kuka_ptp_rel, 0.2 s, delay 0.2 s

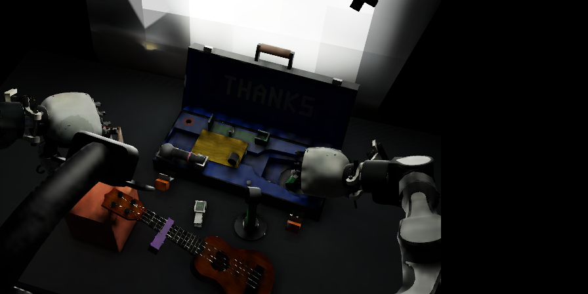R joints -35 -82 120 -86 70 -42, 546 -205 21, 3 3 -100, 4 100 3, 16, tips -48 -92 64, -48 -49 69, -30 -74 2, -42 -74 -12, -52 -71 -29. L joints 51 -22 38 30 -21 44, 348 215 163, -4 -10 -99, 76 -65 4, 51, tips 9 -108 79, 10 -31 81, 18 -73 14, 36 -72 6, 55 -70 -2. Camera -148 -204 938, 60 20 -77, 31 -95 0

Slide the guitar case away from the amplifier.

R: PTP_REL {A1 -0.33, A2 -0.12, A3 1.26, A4 0.10, A5 0.74, A6 -0.09}
R: GRIP(0.0)
L: PTP_REL {A1 1.44, A2 -0.26, A3 -0.62, A4 -3.59, A5 -0.40, A6 3.69}
L: GRIP(29.1)
